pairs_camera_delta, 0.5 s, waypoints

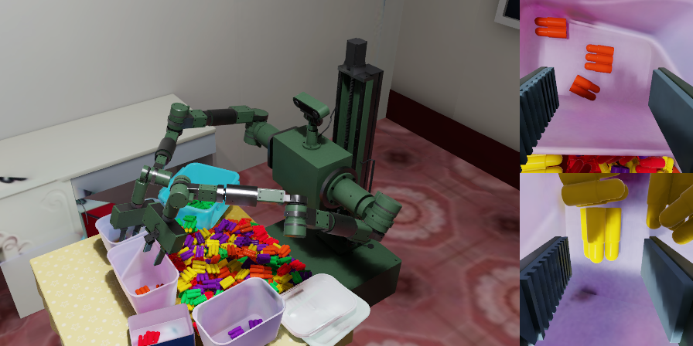R -467 238 1854, -31 84 44, 71 -10 69, 43. L -333 255 1631, -39 79 47, -64 -60 49, 54. Base. Camera 1306, 0 -83 -56

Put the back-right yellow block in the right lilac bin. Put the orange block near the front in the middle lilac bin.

R: position x=+61 y=-101 z=-42 rotation rx=-2.0 ry=+2.0 rz=-7.1 grip=-1 | L: position x=+80 y=-25 z=+39 rotation rx=+6.9 ry=-21.3 rz=-15.8 grip=-1 | base forward=+0 left=+0 turn_left=+0.0
